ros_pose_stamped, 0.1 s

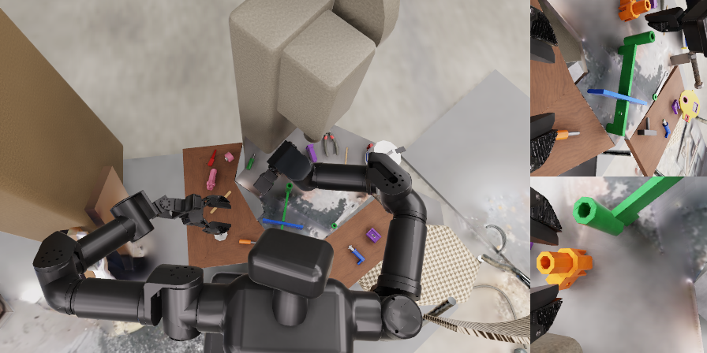R 480 -18 63, 21 -16 -97, 63 78 1, 44. L 285 185 86, 7 -82 -57, -100 -9 1, 54. Camera 20 58 1302, 32 1 -95, 6 -100 1
right_pose: {position: {x: 0.4801, y: -0.0185, z: 0.0630}, orientation: {x: 0.332, y: 0.934, z: -0.039, w: 0.125}}
right_gripper: {position: 0.0437}
left_pose: {position: {x: 0.2851, y: 0.1851, z: 0.0860}, orientation: {x: 0.656, y: -0.597, z: 0.338, w: 0.314}}
left_gripper: {position: 0.0545}

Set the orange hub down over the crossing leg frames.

right_pose: {position: {x: 0.4820, y: -0.0220, z: 0.0552}, orientation: {x: 0.331, y: 0.934, z: -0.042, w: 0.126}}
right_gripper: {position: 0.0444}
left_pose: {position: {x: 0.2849, y: 0.1849, z: 0.0858}, orientation: {x: 0.656, y: -0.597, z: 0.338, w: 0.314}}
left_gripper: {position: 0.0548}
